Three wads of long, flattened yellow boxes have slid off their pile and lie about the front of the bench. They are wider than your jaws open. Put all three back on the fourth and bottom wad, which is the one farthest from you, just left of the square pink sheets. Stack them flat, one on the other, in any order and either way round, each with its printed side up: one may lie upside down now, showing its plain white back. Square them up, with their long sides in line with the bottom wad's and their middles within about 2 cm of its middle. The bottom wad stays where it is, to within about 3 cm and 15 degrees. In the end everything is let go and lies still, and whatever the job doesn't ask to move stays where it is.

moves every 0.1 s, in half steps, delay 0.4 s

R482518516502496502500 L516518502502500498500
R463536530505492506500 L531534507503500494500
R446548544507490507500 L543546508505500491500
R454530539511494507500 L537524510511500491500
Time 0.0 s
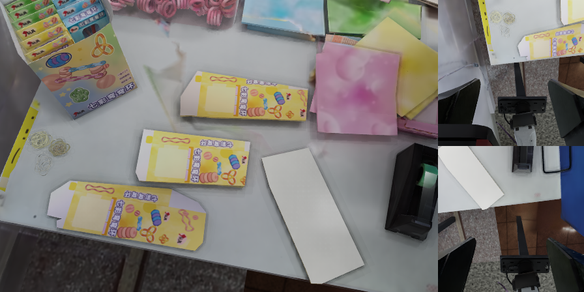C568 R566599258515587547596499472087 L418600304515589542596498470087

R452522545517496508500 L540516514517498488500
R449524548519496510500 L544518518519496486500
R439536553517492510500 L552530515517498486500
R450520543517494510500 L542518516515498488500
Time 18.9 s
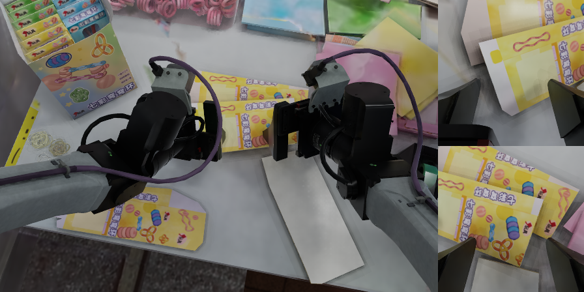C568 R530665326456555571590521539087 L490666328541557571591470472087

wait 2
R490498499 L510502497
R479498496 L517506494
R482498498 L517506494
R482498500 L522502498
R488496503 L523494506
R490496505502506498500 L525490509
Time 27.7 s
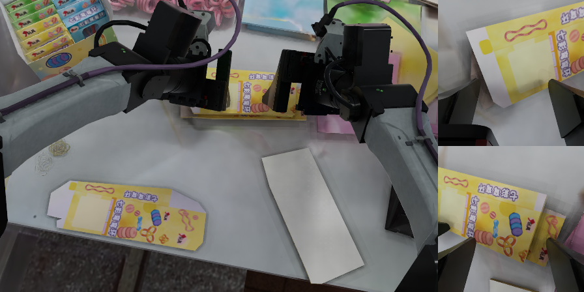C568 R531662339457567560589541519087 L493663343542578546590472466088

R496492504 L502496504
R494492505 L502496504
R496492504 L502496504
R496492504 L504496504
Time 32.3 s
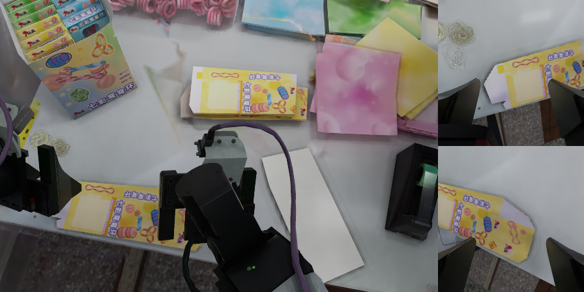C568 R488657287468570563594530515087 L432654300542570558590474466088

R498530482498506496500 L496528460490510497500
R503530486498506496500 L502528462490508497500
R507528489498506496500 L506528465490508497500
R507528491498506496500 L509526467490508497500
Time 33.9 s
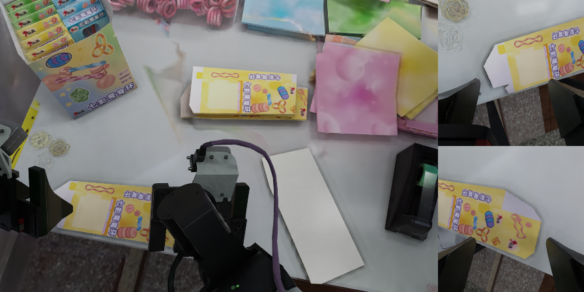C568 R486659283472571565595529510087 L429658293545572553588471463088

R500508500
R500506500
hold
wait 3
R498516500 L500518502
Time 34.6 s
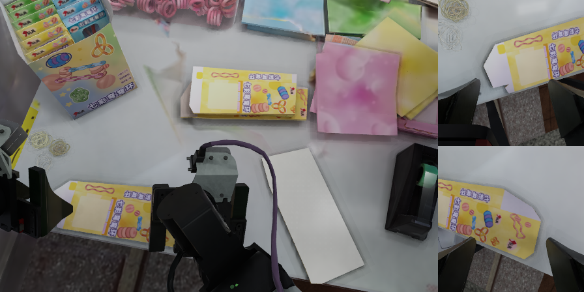C568 R486660283472571564595528510087 L429658293545572553588471463088

R498528498498500500500 L500532502498500500500
R498536498 L500538504
R500530496 L499524514
R498522496498500500500 L500516520506500499500
R496516498 L500512524506500499500
R498518496 L500516522
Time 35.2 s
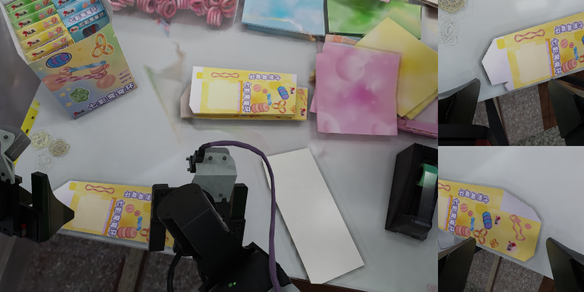C568 R486662283472571564595528510087 L429662291545574550588470464088

R497522494496500502500 L502516518
R497522494 L502514518506500499500
R497520494 L502514518506500499500
R497518494 L500512520
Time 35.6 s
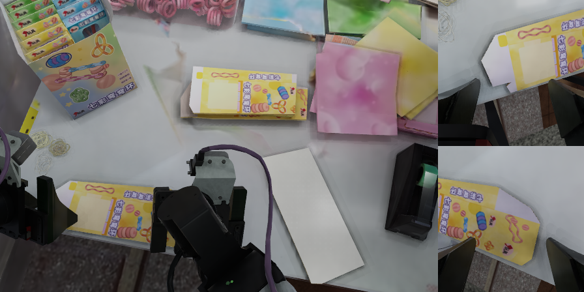C568 R486666283473572564596528510087 L429666290545574549588470464088

R497514494 L500508518
R497510494 L500504516
R497506494 L501504512
R497506494 L501504510
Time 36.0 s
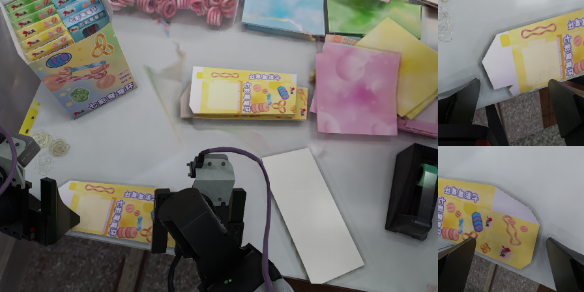C568 R486669283473573563596527510087 L429669291545575549588470464088

R497506494 L501504510
R497506494 L501504508
R499506494 L501504506
R499506494
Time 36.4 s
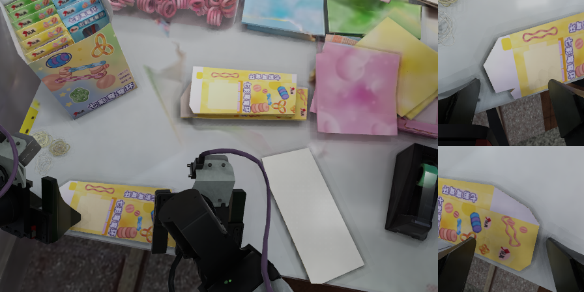C568 R486669283473572563596528510087 L429669292545574550588470464087

R499506494
R501506494 L500504496
R501506494 L500504496
R501506494 L499504494
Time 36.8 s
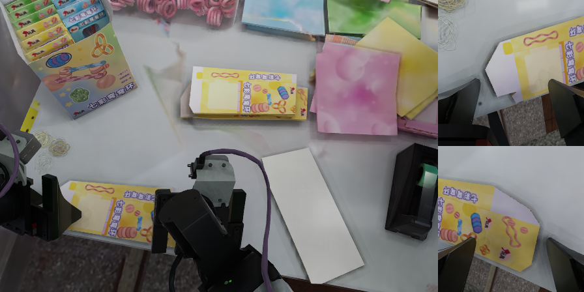C568 R486669283472572564595528509087 L429669293546573551588470463087

R501506494 L500504496
R501506494 L500504496
R501506494 L500504496
R501506494 L499504494
R501506494 L499504494
R501506494 L499504494
R501506494 L499504494
R501504494 L499504494
R501504494 L499504494
R501504494 L499504494
R501506494 L499504494
R501506494 L499504494
R491504495 L509502493
R484502498 L519502492
R474504499 L525502491
R466502500 L529502491
R464504502 L527502491496496498500
R466504504 L527500491496494498500
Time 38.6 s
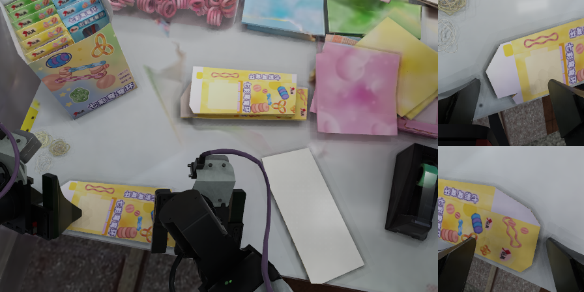C568 R485669283472572564595529509087 L430669293546573551588471463087

R468502503 L527500489495498494500
R468500503 L525498489495500492500
R470496501 L525494487495502488500
R470492501499498506500 L525490487495504488500
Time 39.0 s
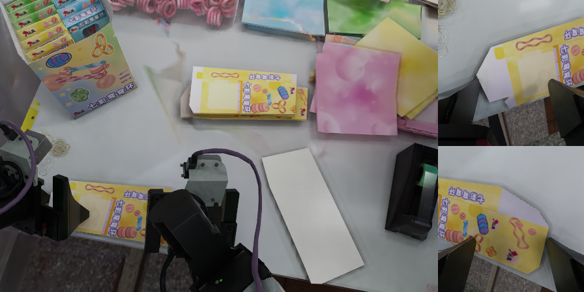C568 R483669284474573563596527509087 L432669293542574552589475463087

R470480501499498506500 L525478487497504488500
R470468501499498506500 L525466487497504488500
R470452501501498506500 L525450487497504488500
R468436503503496508500 L523434494499504488500
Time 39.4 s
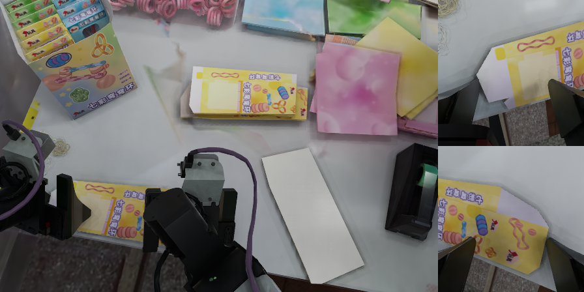C568 R483670284475573563596525508087 L432669294540575553591476465087

R467436509505496510500 L524436503503506488500
R467436515509498511500 L526440515507506489500
R468436521513498513500 L524448518509506489500
R466434526515498512500 L524450520511506489500
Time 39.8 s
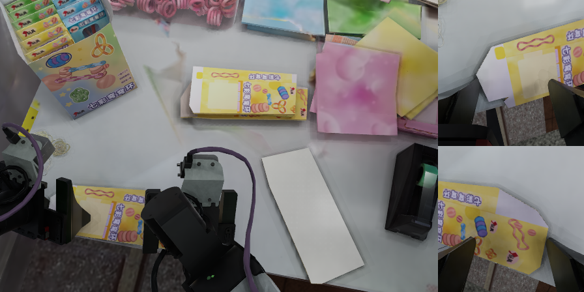C568 R483670282477576561597524507087 L432669291540577550591474467087

R466434526515498512500 L523450524513504489500
R466434526515498512500 L523450526515504488500
R466438526515498512500 L523454526515504488500
R468442523516498514500 L522468516509504489500
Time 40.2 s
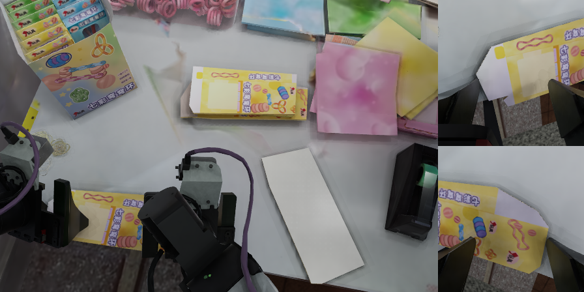C568 R483670280477579558597523507087 L433667288540579547591473468087

R468448521516498514500 L519484506505506491500
R470454517514496515500 L516492500501506492500
R469456515514496515500 L516494498501506492500
R467456515514496515500 L516494498501506492500
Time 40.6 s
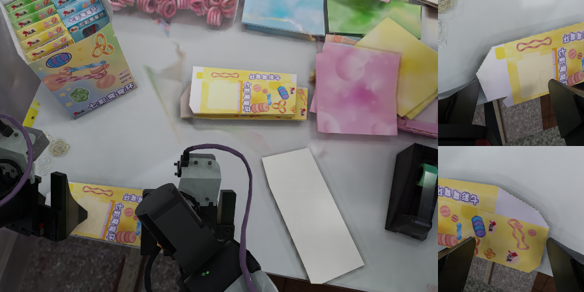C568 R483668282479578558597522506088 L433662292541575551590474466088

R491444529512494515500 L539480510501504492500
R514430541512494515500 L563466522501504492500
R519426546514492515500 L567464523501502492500
R523422552512490517500 L569470529497498492500
R523428548512484517500 L570478531497494494500
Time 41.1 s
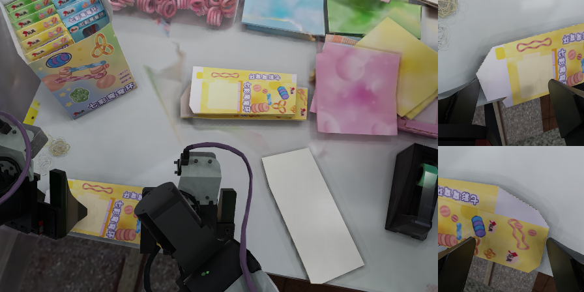C568 R484667282479578559597522506088 L434662292541575552590474466088

R514438541510484517500 L563482530497494494500
R518444540508482517500 L570480537501494494500
R522448540508480517500 L573480545503492494500
R518454534506480517500 L571482545503494494500
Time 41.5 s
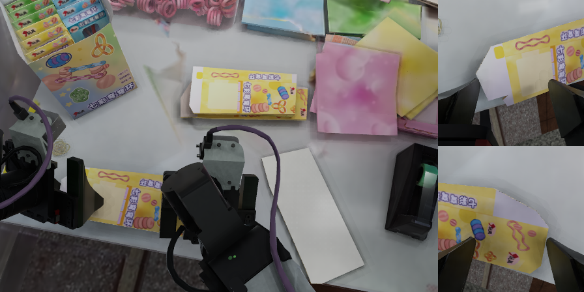C568 R493662287482578560598521503088 L442656296542575551590474464088

R522454536508480517500 L575478548507494491500
R524454538506478516500 L580476556509492491500
R519458530505480514500 L574476555511494491500
R525462532503480514500 L581472560513494491500
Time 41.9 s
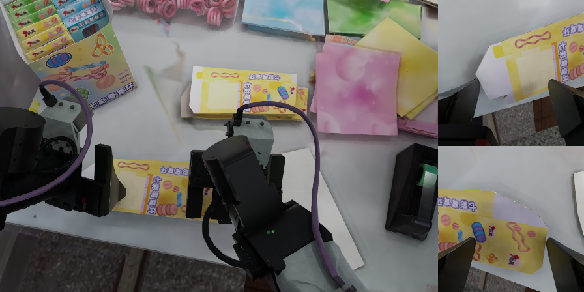C568 R503658294481577561598521504088 L452655299541577549590474466088

R529472525501478512500 L585470564513492489500
R524480518499478512500 L581470562515494490500
R526486515497478510500 L583470560513494491500
R521496512493476511500 L578472558513494491500
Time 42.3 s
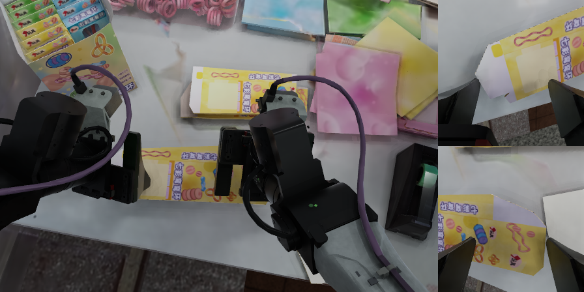C568 R512654301479575563597523506088 L461654302539579548591473469088

R521502510491478509500 L578474558513494491500
R502516498489478509500 L559480544513494491500
R495536488483478508500 L550484539511494493500
R490548483479478508500 L548486537512494495500
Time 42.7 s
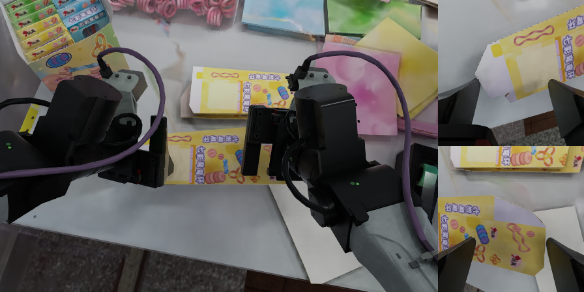C568 R523647309477571566597524508088 L472651309539578549592473470088

R497550486479480508500 L553482543514496495500
R496548484479482508500 L551480541513498493500
R490548481479482508500 L544480538513498493500
R488550479479482508500 L542482538513496493500
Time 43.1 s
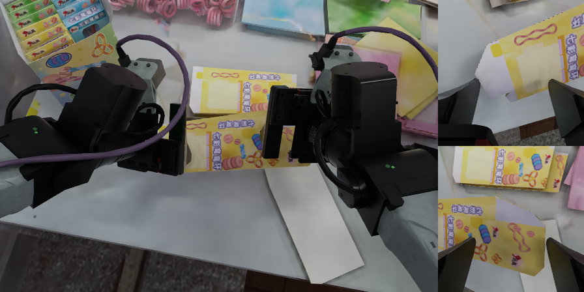C568 R528642313475569568596524512088 L477651312538578550592473472088

R488552477479484508500 L542484536513496493500
R488552477479484508500 L542486536513496493500
R486552477479484510500 L540484536513498493500
R481552476479484510500 L536484534513498493500
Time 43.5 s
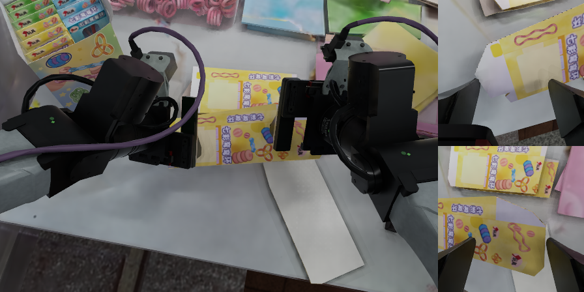C568 R532641316474568568596523513088 L481650313538578550592473472088

R477552474479484510500 L531486531513498493500
R475554472479484508500 L529488529513498493500
R473554471479484508500 L527488529513498493500
R473554471479486508500 L529488529513498493500
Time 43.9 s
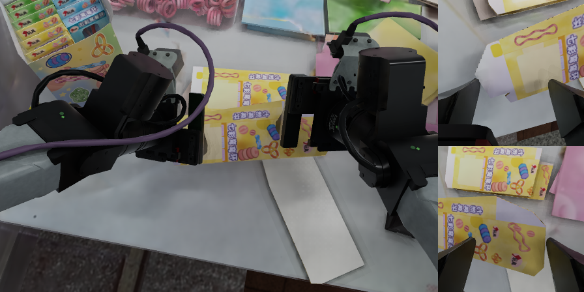C568 R534641317474568568596523513088 L483649314538578550592473473088

R473554471479486508500 L529488529513498493500
R475550472479486510500 L527486527513500493500
R475540474483488510500 L529480525515500490500
R475534476485488510500 L529480525515500490500
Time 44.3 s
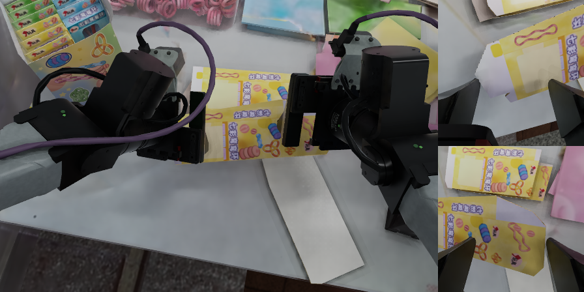C568 R534641317473569568596523514088 L483649315537578550592473473088

R473532477485488510500 L529480525515500490500
R476530478487488509500 L529480525513500489500
R476524480489490509500 L529480523513502489500
R476522482491490509500 L531480523513502489500
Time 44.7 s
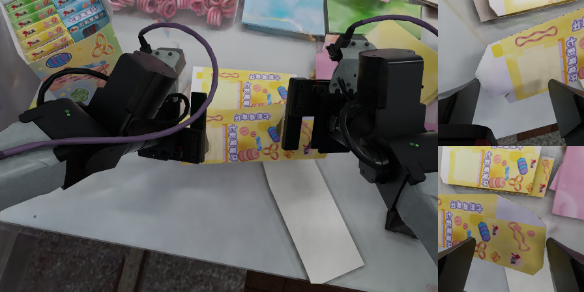C568 R534644316473571565596524514088 L483650315536579550593474474088

R476520482491490509500 L531480523513502489500
R475524511489492511500 L536484553511504491500
R474528541487494513500 L543486580509506493500
R477530565488496515500 L539492603507510493500
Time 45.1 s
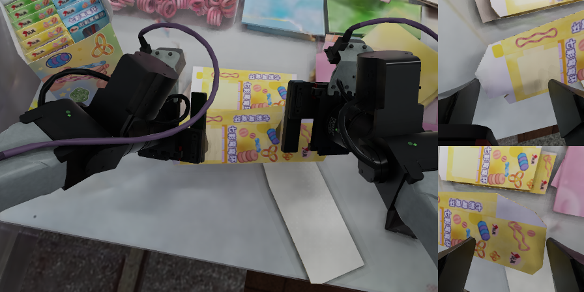C568 R534645315472572564596524514088 L483650315535579551593475474088

R475532567486496518500 L531494603506512495500
R476532559482496520500 L524498594502518496500
R480532556482498522500 L523504586500520498500
R481540546480498522500 L520516572498520498500
R480550538480498520500 L514532559496520500500
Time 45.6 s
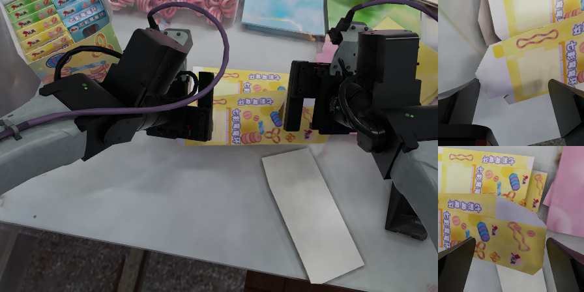C568 R536647328474572565596525512088 L485651329533579552594477476088

R479560514480498518500 L507550527494518501500
R479564494482496516500 L503560506494516499500
R480552480481496512500 L505550491496514498500
R486542481487496511500 L503544492498512498500
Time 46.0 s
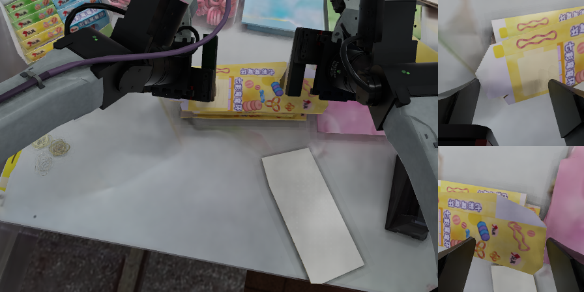C568 R538648340472571565595529510088 L486650342534578552594478473088

R494544483487496509500 L502538496500510498500
R502538484489498509500 L494530501500510496500
R508532485491498509500 L486524503502508496500
R507532485491498507500 L486520505502508498500
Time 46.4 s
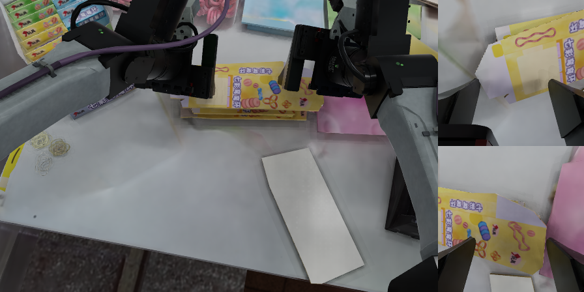C568 R537652343469572562594532509088 L486655344535580549593478471088

R509526489492498505500 L479518506
R513520493494500503500 L475512509
R517520492494500503500 L469512507
R521518494 L465512508
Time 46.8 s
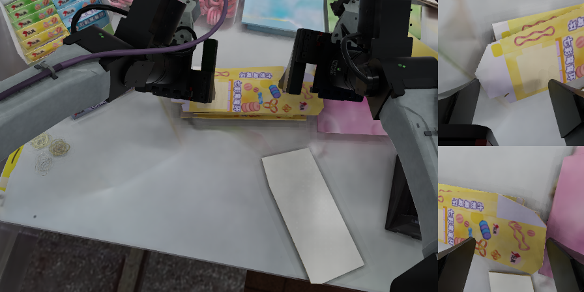C568 R538654342467573560593535509088 L486657343537580547592476469088

R527518493 L461508508
R529520493494504499500 L463504508506500503500
R532520495494504497500 L465500508506500503500
R532522495496506496500 L467498507506500503500
